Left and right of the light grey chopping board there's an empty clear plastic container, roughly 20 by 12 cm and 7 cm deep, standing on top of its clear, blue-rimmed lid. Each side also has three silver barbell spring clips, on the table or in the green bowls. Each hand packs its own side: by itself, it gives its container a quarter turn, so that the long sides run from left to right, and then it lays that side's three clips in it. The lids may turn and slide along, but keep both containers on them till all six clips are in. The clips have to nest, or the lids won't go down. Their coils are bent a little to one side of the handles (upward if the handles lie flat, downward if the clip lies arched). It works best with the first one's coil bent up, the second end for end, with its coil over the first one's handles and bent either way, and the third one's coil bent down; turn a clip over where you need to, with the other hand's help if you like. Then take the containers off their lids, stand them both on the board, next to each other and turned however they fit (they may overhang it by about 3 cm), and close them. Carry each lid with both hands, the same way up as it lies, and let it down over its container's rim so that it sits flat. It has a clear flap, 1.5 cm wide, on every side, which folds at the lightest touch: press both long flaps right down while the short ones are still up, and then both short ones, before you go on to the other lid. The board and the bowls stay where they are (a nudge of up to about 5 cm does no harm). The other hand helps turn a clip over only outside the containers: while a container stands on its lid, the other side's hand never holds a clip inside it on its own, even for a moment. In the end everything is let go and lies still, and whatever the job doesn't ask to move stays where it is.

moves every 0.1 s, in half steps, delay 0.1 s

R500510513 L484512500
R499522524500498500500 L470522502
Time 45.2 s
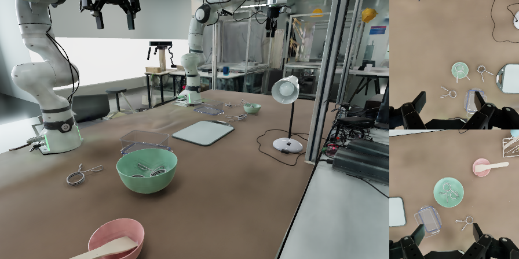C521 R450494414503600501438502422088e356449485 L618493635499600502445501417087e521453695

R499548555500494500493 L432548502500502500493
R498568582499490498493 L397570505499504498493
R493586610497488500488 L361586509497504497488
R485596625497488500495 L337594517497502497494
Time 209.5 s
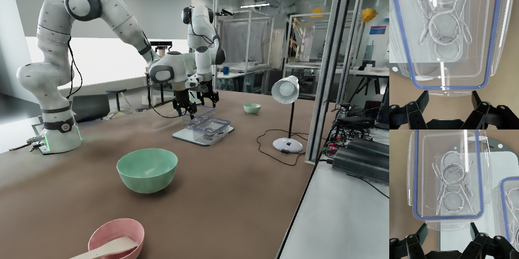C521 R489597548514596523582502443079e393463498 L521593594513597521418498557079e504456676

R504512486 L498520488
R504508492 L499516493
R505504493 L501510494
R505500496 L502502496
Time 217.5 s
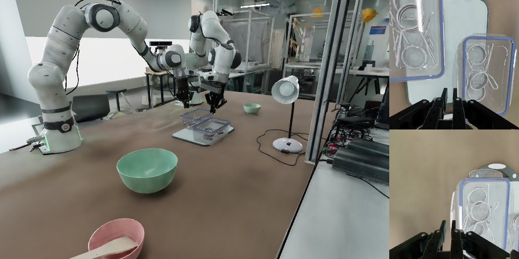C521 R487591584517598488580479444014e396472521 L525590558483598512420479556013e516471657

L499496506
L499496506
R498496501 L499496506
R497496500 L499496506
R497496500 L499496506
L499496506
L499496506
L499498506
L499498506
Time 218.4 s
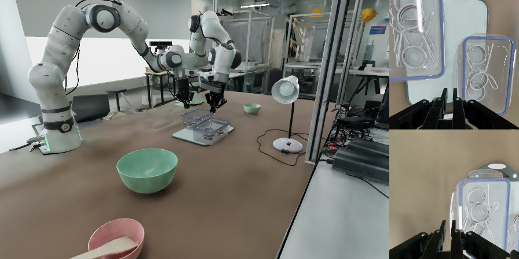C521 R488592584517598488580479444014e397472521 L525590558483598512420479556013e516471657

L499500506
L499500506
L501502504
hold
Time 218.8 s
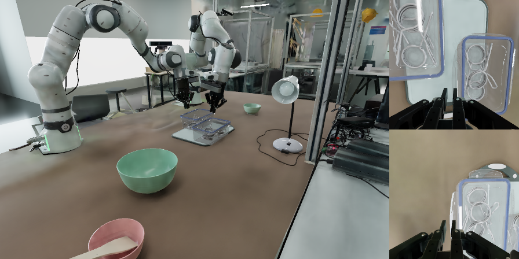C521 R488591584517598488580479444014e397472521 L524590559483598512420479556013e516471657

hold
hold
R497500497
R497502497
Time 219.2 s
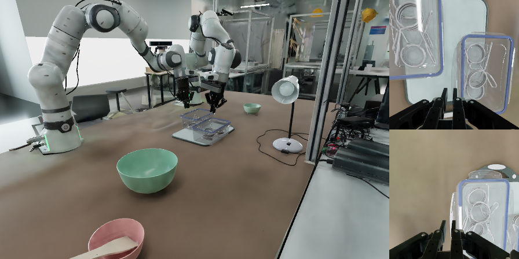C521 R488591585517598488580479444014e396472521 L525590559483598512420479556013e516471657

R497502497
R496484495 L504492499
R495466494 L508484501
R480456464510500499519 L521472503
R465454436518498500519 L533462509
R446466401530498501539 L548466517
R431476377535496502525 L559472521
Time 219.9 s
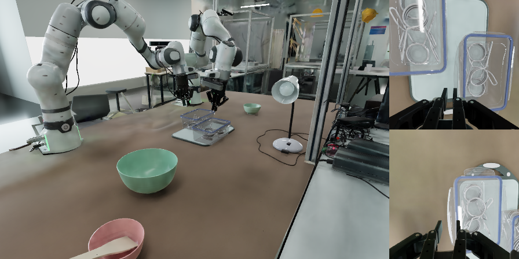C521 R487586581518598491580480443031e393468517 L528587559483598511420480556013e516469659

R440490363537496500539 L567482524
R453498359537496498525 L570490525
R488508370536496496528 L573496525
R519516380533498496517 L572496523
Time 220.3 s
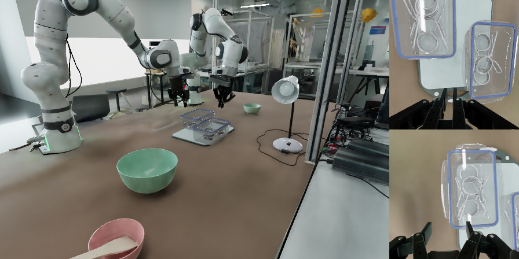C521 R480585561516598509581492441069e383458506 L537584562483598511420480556013e519468661

R541528406527498495516 L566496520
R554538431525498495505 L561494517
R547544472519498495505 L547494513
R538550505515498496500 L536494506
